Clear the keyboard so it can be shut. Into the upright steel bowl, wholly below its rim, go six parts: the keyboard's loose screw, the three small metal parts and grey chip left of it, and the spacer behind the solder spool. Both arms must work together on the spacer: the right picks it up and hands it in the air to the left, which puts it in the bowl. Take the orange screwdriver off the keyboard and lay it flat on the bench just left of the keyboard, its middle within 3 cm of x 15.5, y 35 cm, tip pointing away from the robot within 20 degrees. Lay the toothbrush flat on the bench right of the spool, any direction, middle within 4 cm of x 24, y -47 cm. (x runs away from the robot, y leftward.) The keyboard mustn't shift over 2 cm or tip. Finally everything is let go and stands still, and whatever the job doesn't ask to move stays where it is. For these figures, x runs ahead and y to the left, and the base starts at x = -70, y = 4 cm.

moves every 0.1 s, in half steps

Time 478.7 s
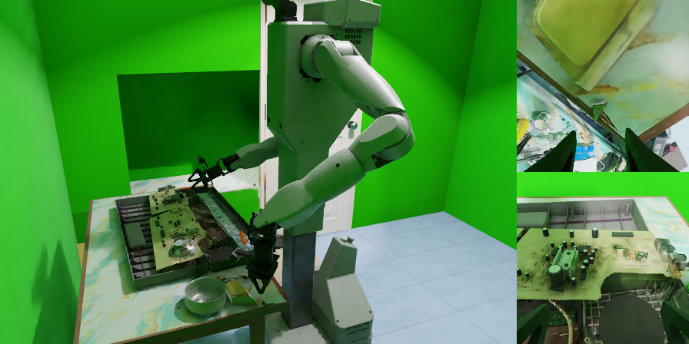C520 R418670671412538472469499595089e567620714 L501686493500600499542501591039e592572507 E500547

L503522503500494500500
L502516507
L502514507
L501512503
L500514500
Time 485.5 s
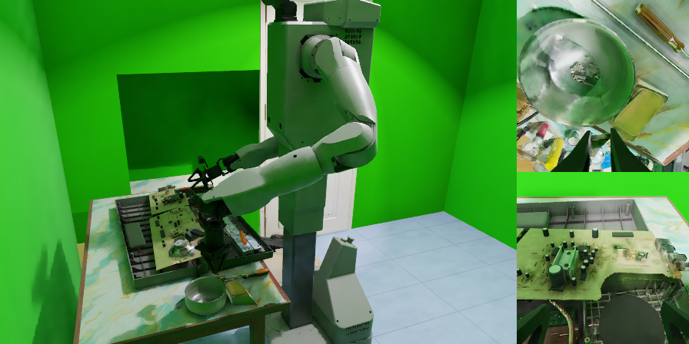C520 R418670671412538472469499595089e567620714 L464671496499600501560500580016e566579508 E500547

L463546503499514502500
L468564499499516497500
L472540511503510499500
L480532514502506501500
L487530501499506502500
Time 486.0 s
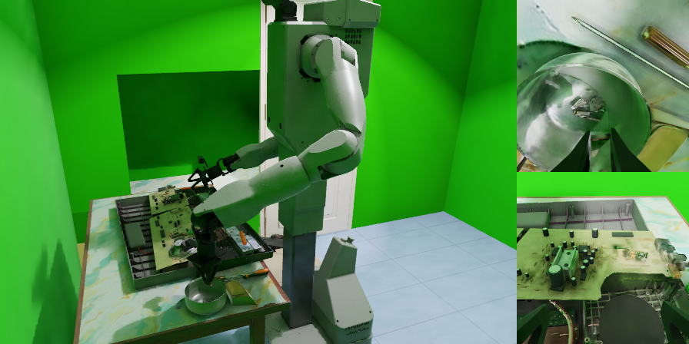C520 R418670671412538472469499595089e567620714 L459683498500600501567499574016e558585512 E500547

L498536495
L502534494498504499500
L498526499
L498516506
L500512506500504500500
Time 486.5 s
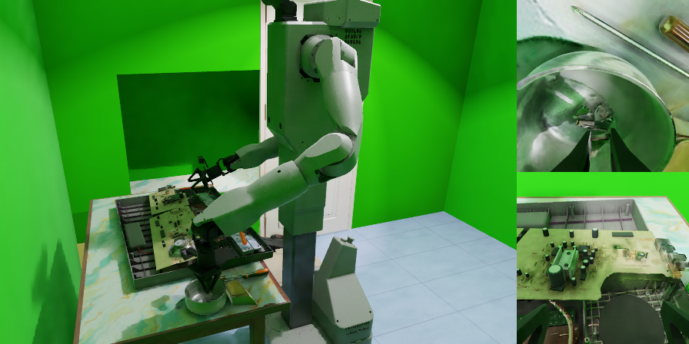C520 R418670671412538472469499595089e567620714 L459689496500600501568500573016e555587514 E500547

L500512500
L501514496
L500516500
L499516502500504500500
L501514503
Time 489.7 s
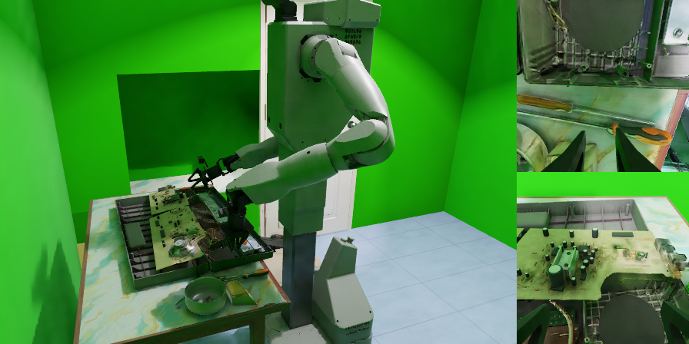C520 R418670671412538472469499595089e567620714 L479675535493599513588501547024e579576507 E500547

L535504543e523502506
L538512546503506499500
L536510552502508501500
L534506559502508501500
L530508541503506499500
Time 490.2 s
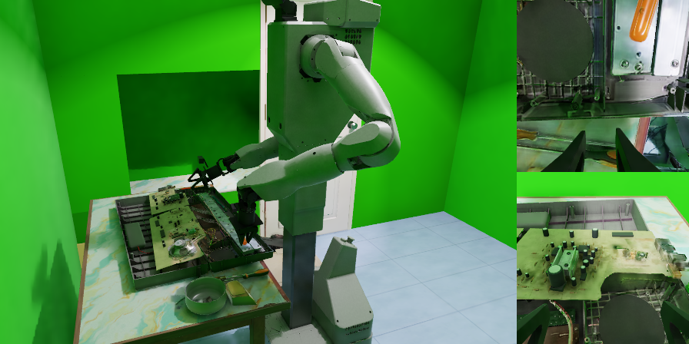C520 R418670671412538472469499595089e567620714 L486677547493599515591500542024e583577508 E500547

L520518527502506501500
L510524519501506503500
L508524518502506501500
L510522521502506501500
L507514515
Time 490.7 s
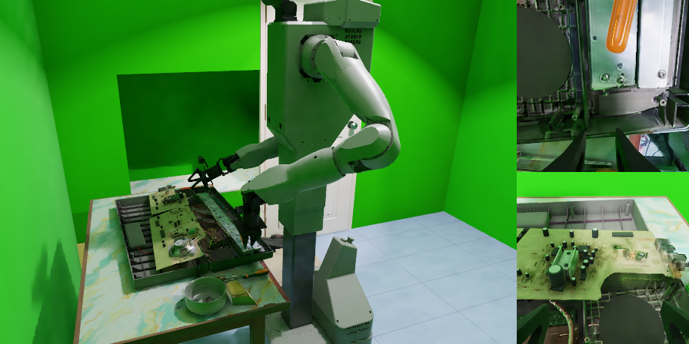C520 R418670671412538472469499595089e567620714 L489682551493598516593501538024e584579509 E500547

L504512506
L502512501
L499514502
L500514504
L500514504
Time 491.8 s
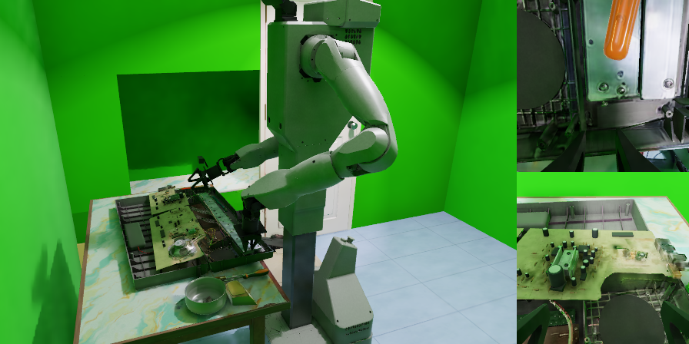C520 R418670671412538472469499595089e567620714 L489687552493598516593501537023e583582512 E500547

L502520505503500499494
L501522509
L503518510
L504514508
L502512505
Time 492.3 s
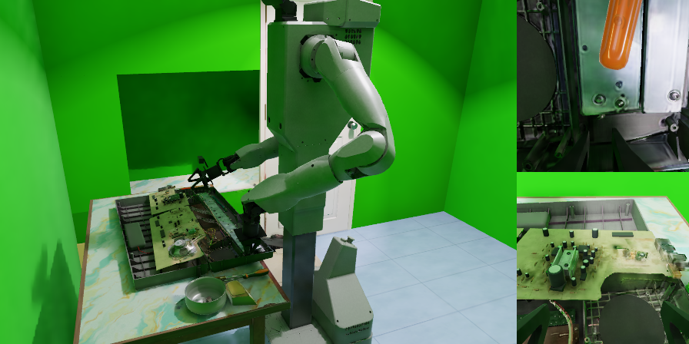C520 R418670671412538472469499595089e567620714 L489692554493598517593500537018e582585513 E500547

L502512505
L502514507
L500508504
L500502504
hold
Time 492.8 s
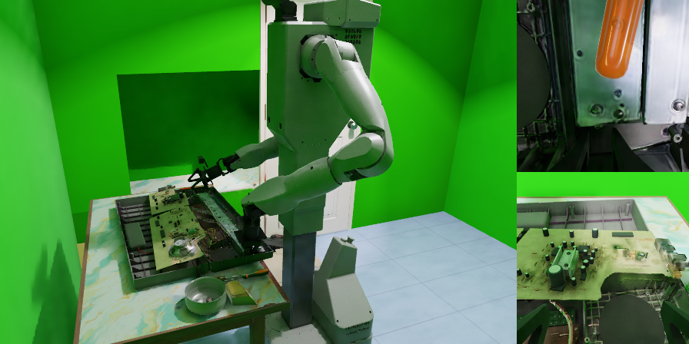C520 R418670671412538472469499595089e567620714 L489694555493598518593500537018e582586514 E500547

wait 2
L500504500
L499510502
L499514504
L498512506
L499504504
hold
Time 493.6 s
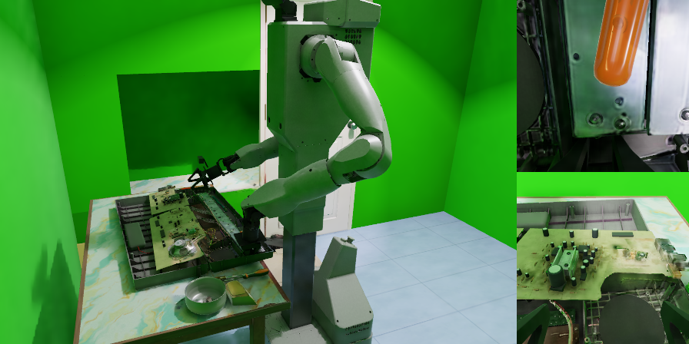C520 R418670671412538472469499595089e567620714 L489697555493598518593500537018e581588515 E500547

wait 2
L498498499499500502495
L497498501499500502495
L500498500500502500493
L502498501501502498494
L501498503500500500495
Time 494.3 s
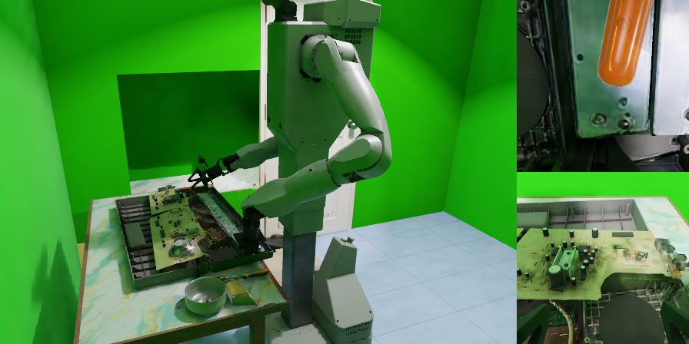C520 R418670671412538472469499595089e567620714 L489697555492598517593501537007e581588515 E500547

L504498501500500500495
L502498501500500500495
L502498501500500500495
L502498501500500500495
L502498501500500500506
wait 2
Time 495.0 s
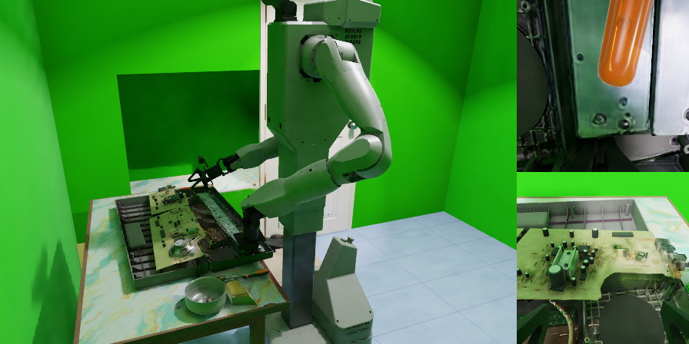C520 R418670671412538472469499595089e567620714 L489697555492598517593501537006e582587515 E500547

hold
L506464489
L511428481
L507440486
L496470482
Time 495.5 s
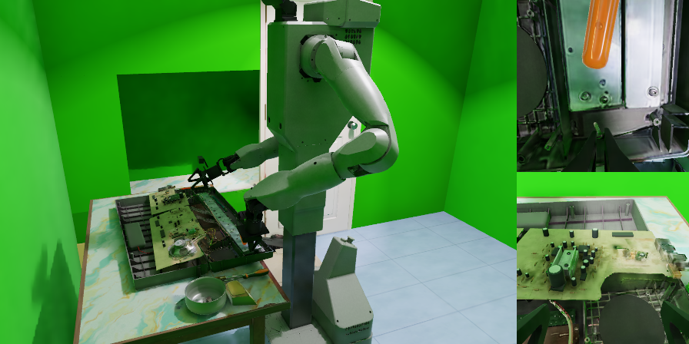C520 R418670671412538472469499595089e567620714 L492689554493598518593500536006e584582512 E500547

L494494487
L491494501
L491494501
L492494499
L494494500
L494494500
L496496500
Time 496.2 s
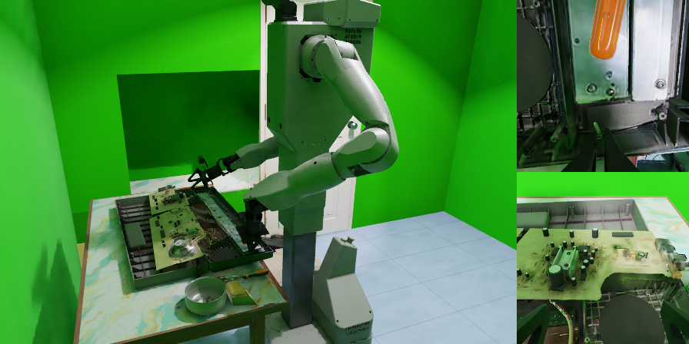C520 R418670671412538472469499595089e567620714 L491689553493598518593500537006e584582512 E500547

L498496499
hold
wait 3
L498482489498500499500
L493464478496502499500
L479458458494504498500
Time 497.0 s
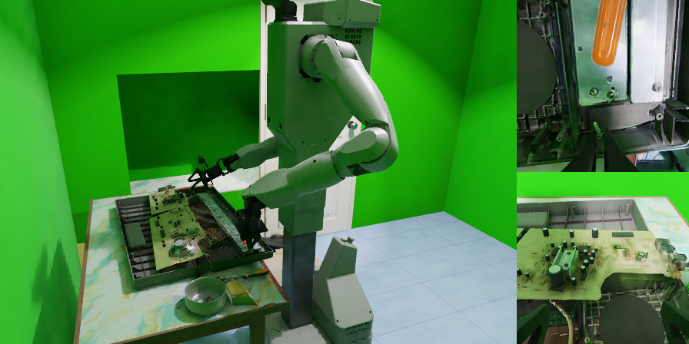C520 R418670671412538472469499595089e567620714 L490686554494598518594499535006e583581511 E500547

L469458433492502499500
L467466433494500500500
L468474435
L467482434496502499500
L462482431
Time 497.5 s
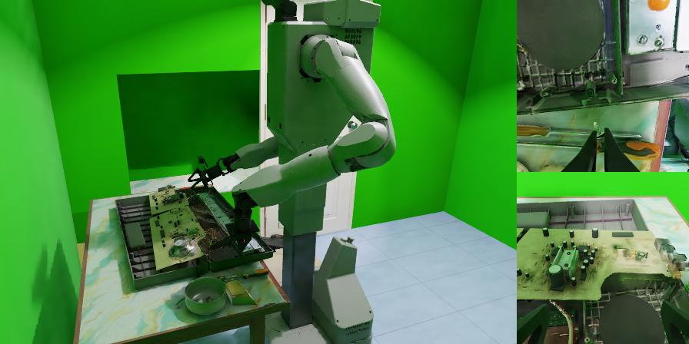C520 R418670671412538472469499595089e567620714 L483680540495599514594500535006e580577508 E500547

L472486454
L472486454497502501500
L469488446496502499500
L463490431495502496500
L469488450
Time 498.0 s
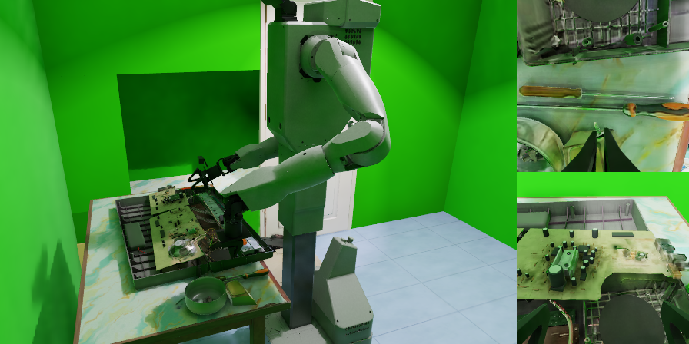C520 R418670671412538472469499595089e567620714 L476677523497599510594500534006e575576507 E500547

L464486459
L466488453498502499500
L463490438
L468488459
L466490458497502501500
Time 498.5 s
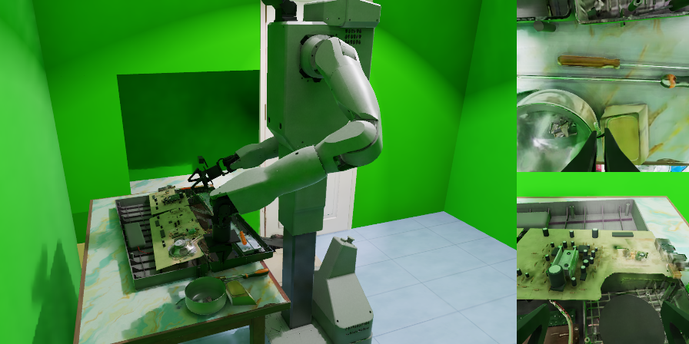C520 R418670671412538472469499595089e567620714 L468675512497600508594501533006e569577507 E500547

L465496449496504499500
L460500436494502498500
L468494460e473512509
L470512466498502499500e471520515
L474536465499504497500
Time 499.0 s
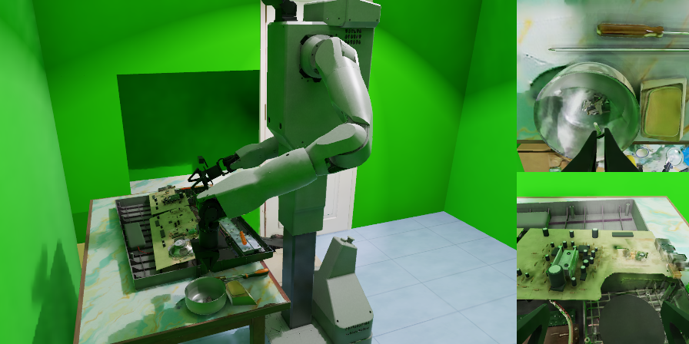C520 R418670671412538472469499595089e567620714 L460675499497600504595502531006e562579508 E500547

L477552459495504496500
L480530480
L483526489
L486530491498502499500
L491534488
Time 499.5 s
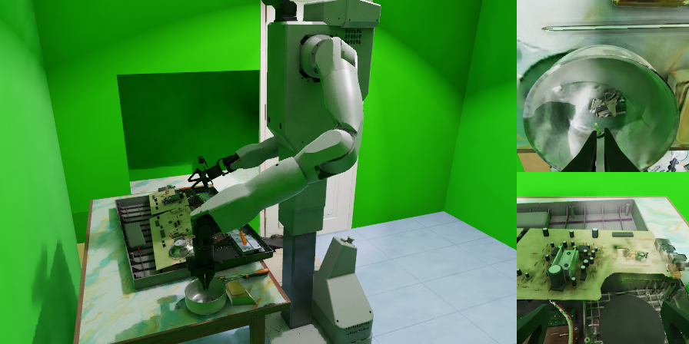C520 R418670671412538472469499595089e567620714 L458685493500600501596500529006e555584512 E500547

L494530498
L493524502
L496512499
L498510499498502499500
L498510499
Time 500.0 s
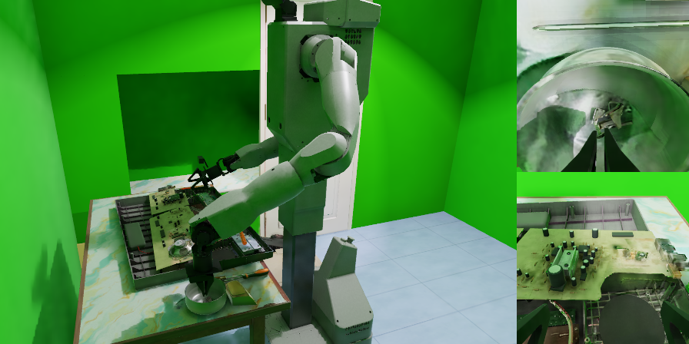C520 R418670671412538472469499595089e567620714 L457690493500600501596500529006e552587515 E500547

L497514501
L499514504
L499514502
L499512502
L499506502
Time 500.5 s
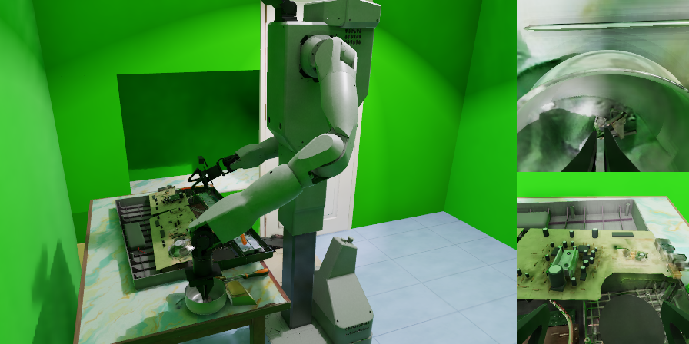C520 R418670671412538472469499595089e567620714 L457693493500600500596500529006e550588516 E500547

hold
hold
hold
hold
L500498500500500500524
L502498501498500499524
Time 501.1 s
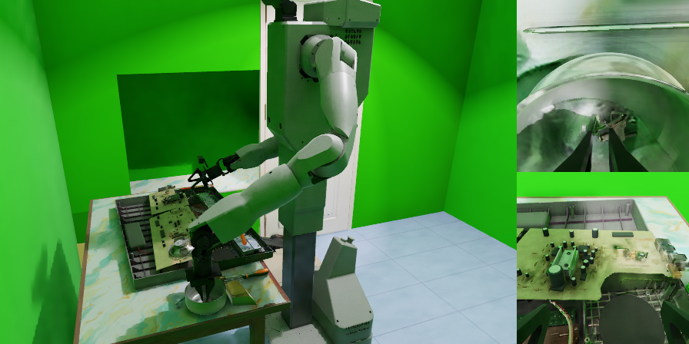C520 R418670671412538472469499595089e567620714 L457694493500600500596500528020e550588516 E500547

L500498500498500499516
hold
hold
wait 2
L501478503504500501500
L503458503
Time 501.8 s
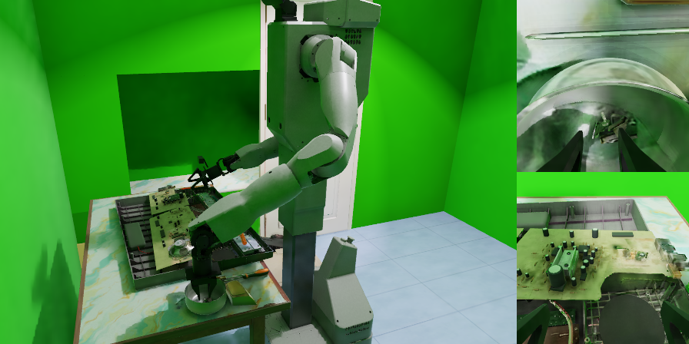C520 R418670671412538472469499595089e567620714 L456692495500600501596500527029e551588516 E500547

L509436522509502503500
L521422525510502502500
L532436535508502501500
L536460547508502501500
L537474562508502501500
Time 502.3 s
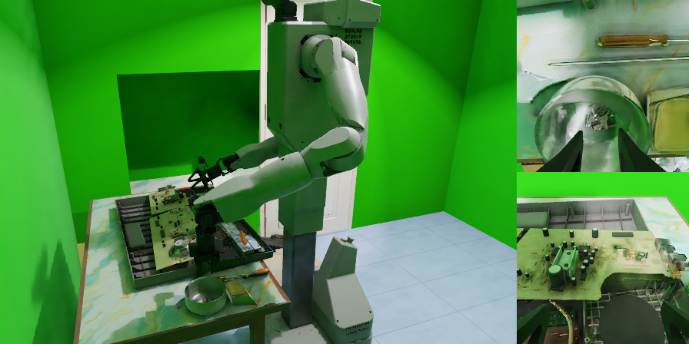C520 R418670671412538472469499595089e567620714 L459677504497600508597501526029e560582510 E500547

L537484569509502499500
L533488572508502501500
L532492569506502500500
L523494541
L525494537504500499500
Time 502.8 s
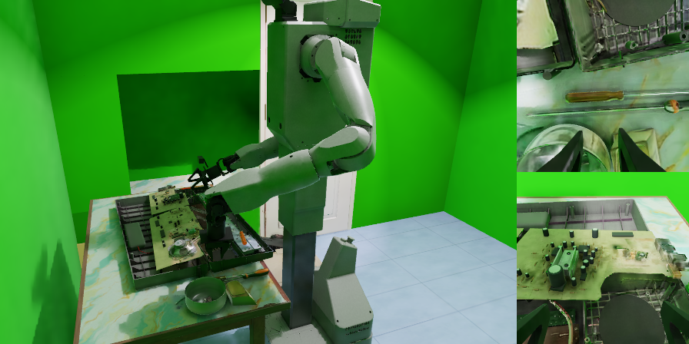C520 R418670671412538472469499595089e567620714 L464676522496599515597500523029e567581509 E500547

L529494549506500500500
L531492567508502501500
L525498543
L525498543504500499500e523504506
L526496552504500501500e526504505
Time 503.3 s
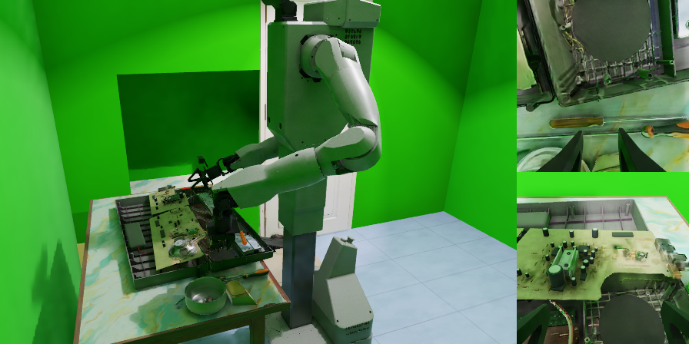C520 R418670671412538472469499595089e567620714 L468674533495598519597501524029e571581509 E500547

L533496572508502501500
L531502550505502498500
L527500544504502499500
L526496552506500502500
L528490568508502501500
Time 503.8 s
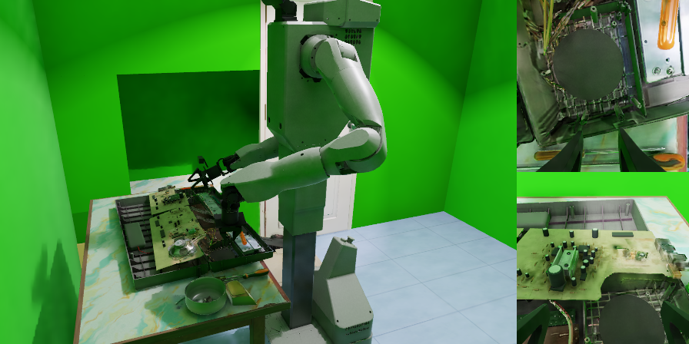C520 R418670671412538472469499595089e567620714 L473673548493597524598501522029e575582510 E500547

L526496546
L523498542
L525496554504500501500
L528494574508502503500
L525498548
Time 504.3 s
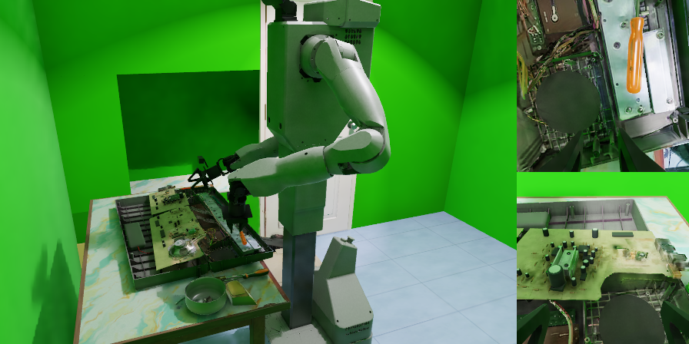C520 R418670671412538472469499595089e567620714 L477672560493596528598502521029e578583511 E500547

L523504547505502498500
L522506557504500499500
L522504568508502503500
L520504556506502500500
L517516540507502498500e510520519
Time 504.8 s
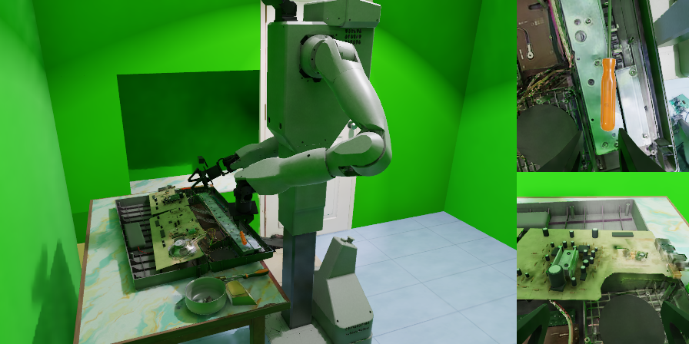C520 R418670671412538472469499595089e567620714 L483674572493595532598500520029e580586514 E500547

L508522531506502500500
L504524529506502502500
L511522529506502500500
L510516521
L504514512
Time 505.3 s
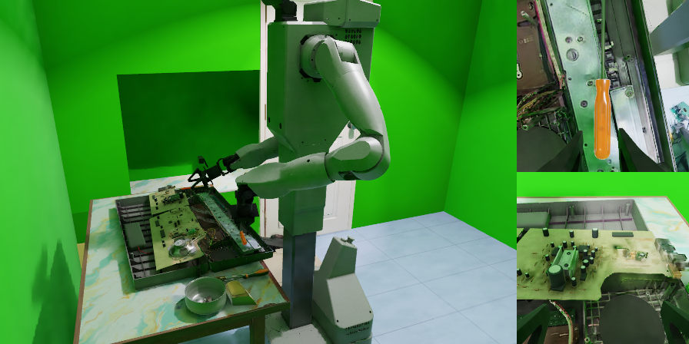C520 R418670671412538472469499595089e567620714 L483678578493593535598501519029e581590517 E500547

L503512510
L501514509
L504514508
L502516507
L502510505
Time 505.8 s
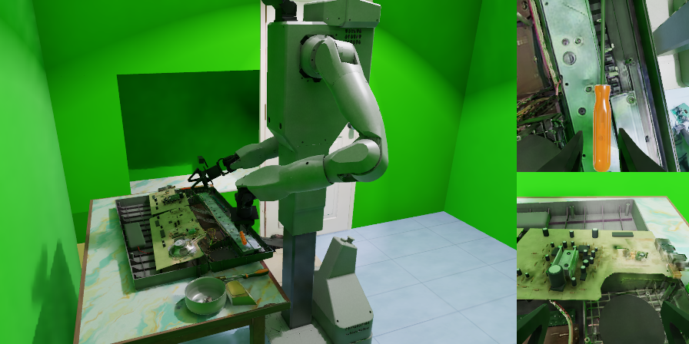C520 R418670671412538472469499595089e567620714 L483681579493593536598501519029e580592519 E500547

L502506505
hold
hold
hold
hold
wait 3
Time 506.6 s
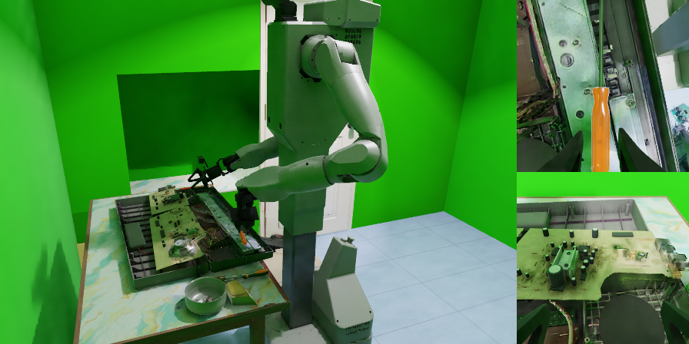C520 R418670671412538472469499595089e567620714 L483682580493593536598500519029e580593519 E500547

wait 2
L499508504
L499518508
L500522511
L500516511
L499512508
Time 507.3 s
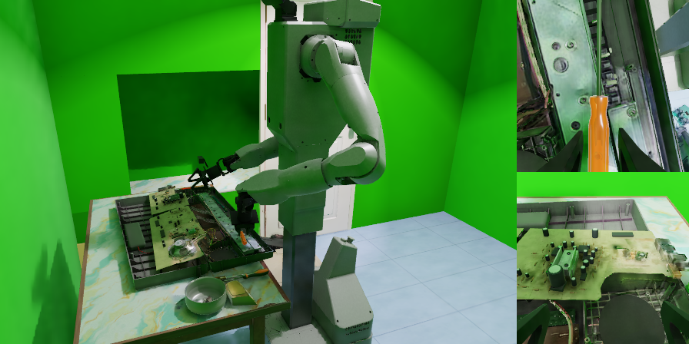C520 R418670671412538472469499595089e567620714 L483687582493593536598500519029e579595521 E500547

L498510506502502501500
L498510506
L498512506
L497508503
L499502504
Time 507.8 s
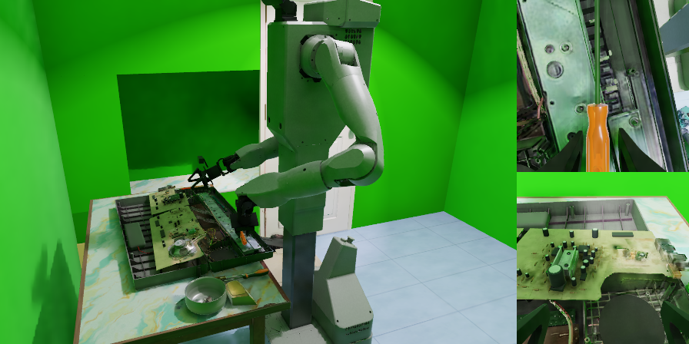C520 R418670671412538472469499595089e567620714 L483690583493593537598500518029e579596523 E500547

hold
L498496499
L498496499
L498496499
L498496499
L498496499
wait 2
L500498500500500500471
L500498500500500500471
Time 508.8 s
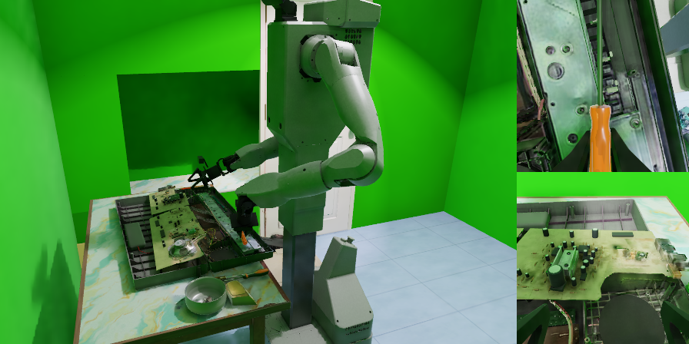C520 R418670671412538472469499595089e567620714 L483690583493593537598501518016e579596523 E500547

L502498501500500500484
L500498500500500500485
L501496498500500500485
L500496500500500500485
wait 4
R493500508503494497460 L501476498500496500490
R486502516507488494460 L501456498
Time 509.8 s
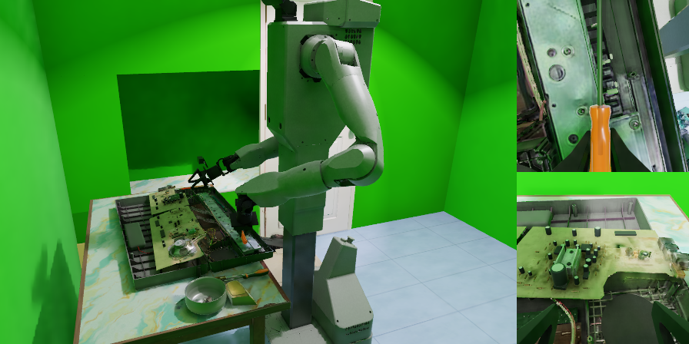C520 R418670670413539470468499595075e567620714 L483689583493593536598500519016e579596523 E500547

R475502527512484491460 L501434492500488500490
R468500541514482490478 L501428473498478499490
R470498536512484491494 L507436470498478499490
R465500543515478488500 L512456474501474498490
R459506547518472485500 L510466478501466498490
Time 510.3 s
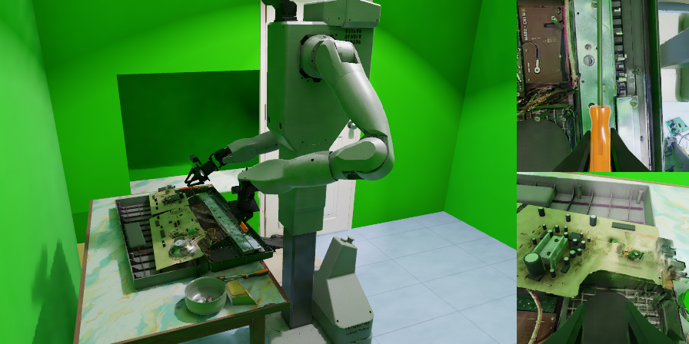C520 R413672677425552459450494586032e555620728 L482673579484593534592501538016e585590518 E500547

R451506559521468482500 L513472477501462498490
R445500563521470484500 L515474476501462498490
R460494545514480490500 L516488487501478498490
R461496543514480490500 L516490485501478496490
R465504543516476487500 L510482478501468496490
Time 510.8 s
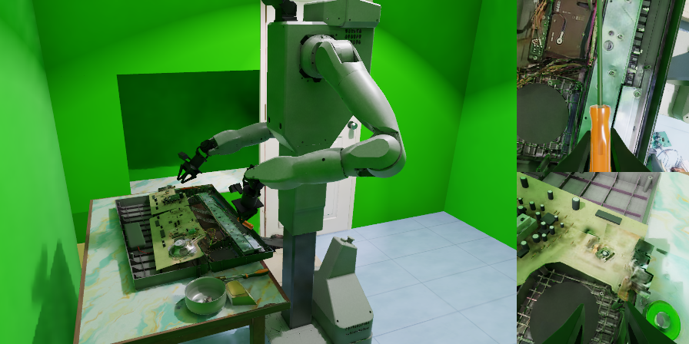C520 R403672687438563453434490574032e538618744 L483669574478593530581500559016e592588519 E500547

R477508534513480488500 L505482481500476500490
R459498549516482491500 L514488486503478499490
R457498548517474487500 L514484480503468499490
R452502557521468484500 L510480461500460500490
R440496570522470487500 L514484467503460497490
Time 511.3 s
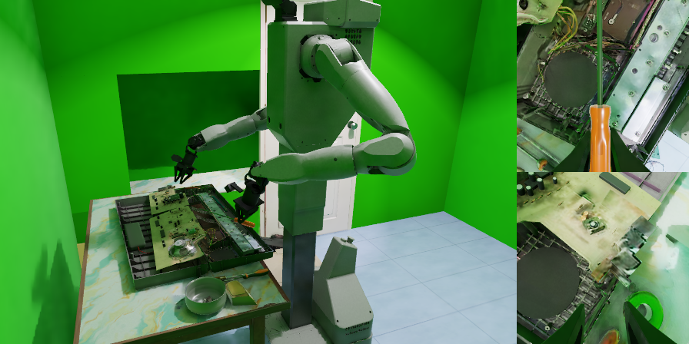C520 R399677695461577450417494555032e520610757 L482663562468593520560504580016e601588522 E500547

R436492570522472487500 L519490477506460496490
R439494563522470487500 L515490476503460497490
R446494555519472488500 L513490475503462499490
R449492552517476489500 L513484464503462499490
R457490542514482492500 L501478441496460500490
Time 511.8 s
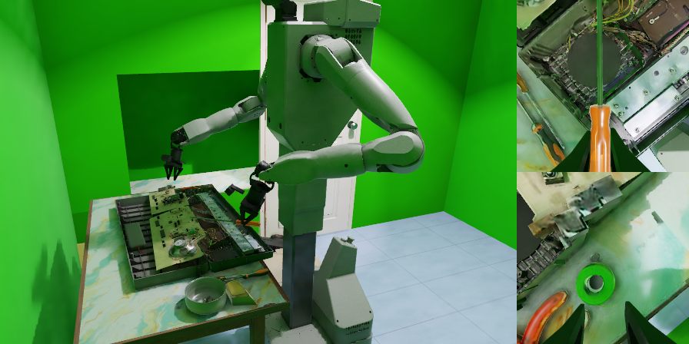C520 R387678709486589457405499530032e495600763 L484660553462592508523501597016e608588525 E500547

R467490533510488495500 L506488462501462498490e511488498
R481492517505494498500 L511496481503464497490e514502514
R492494505 L507496475500462500490
L500498472499460502490
R504502501 L505506491506460500490e515538552
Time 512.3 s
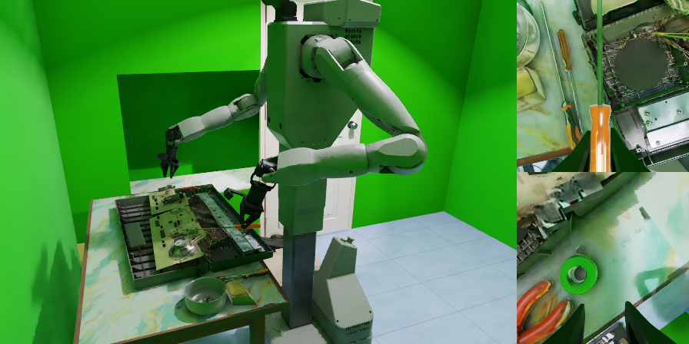C520 R383677711488591459404500527032e489597762 L485659543462592493489502599016e611591531 E500547

R503500503 L508512495506460500490e511534547
R503500503 L504510482504460501490
L498528470501474503490
L503554475504486501490e490488481
L507558475503494499490e484468451
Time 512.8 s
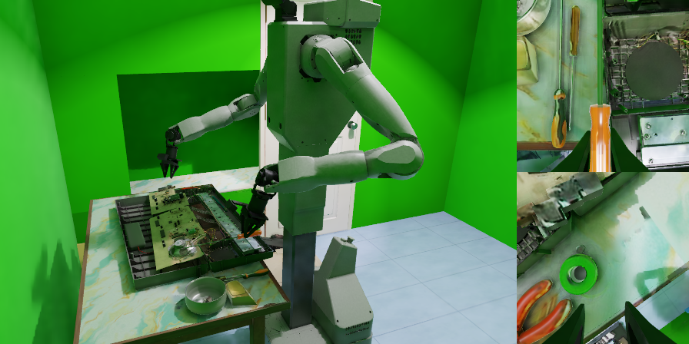C520 R383677711488591459404500527032e489597762 L486666541463592489466497594016e613597539 E500547

L503552463
L490550464493498502490
L492564486e474500484
L498550506e479492482
L499540497
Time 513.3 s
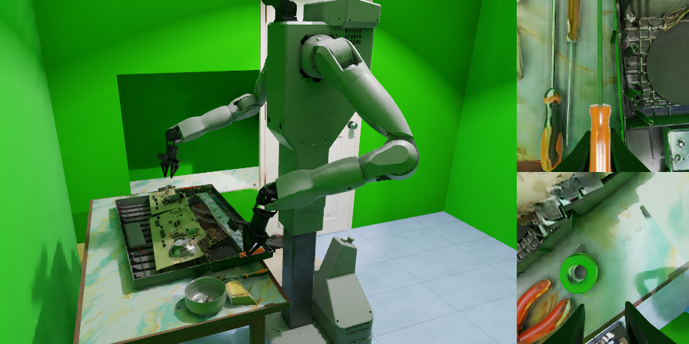C520 R383677712488591459404500527032e490597763 L488684539466593489466499594016e608595533 E500547

L490530479
L488534485
L496534499e484502496
L496528505e485500494
L494518498
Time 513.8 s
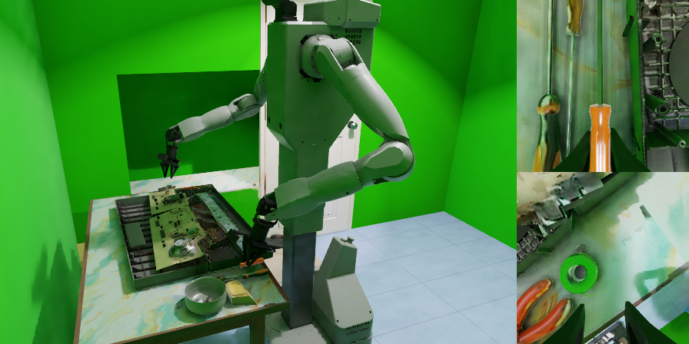C520 R383677712488591459404500527032e490597763 L488692537466593487466500594015e605596532 E500547

L492510493
L493510495
L496510499
L497510503
L495510502
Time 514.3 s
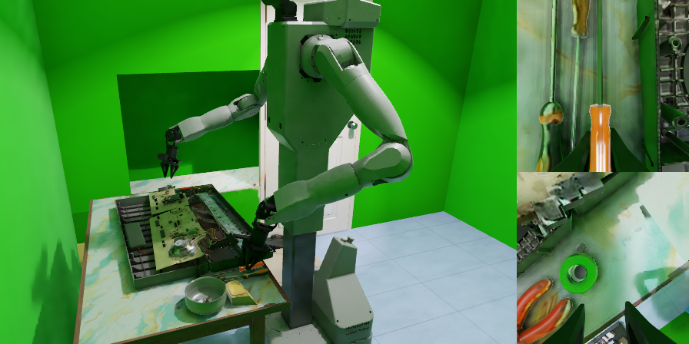C520 R383677712488591459404500527032e490597763 L488695535465593486465501594015e604597532 E500547

L494508500
L496504500e492496493
L496500500e495494492
L496496499
L499494497
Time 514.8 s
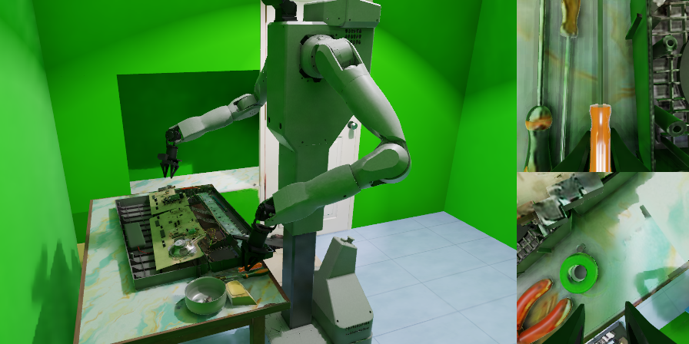C520 R383677712488591459404500527032e490597763 L487697537464593487465500594015e603598533 E500547

L499496497
L501496498
L501496498
L499496497
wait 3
R501498498499494497540 L500498500500500500514
R502500494500488496540 L500498500500500500513
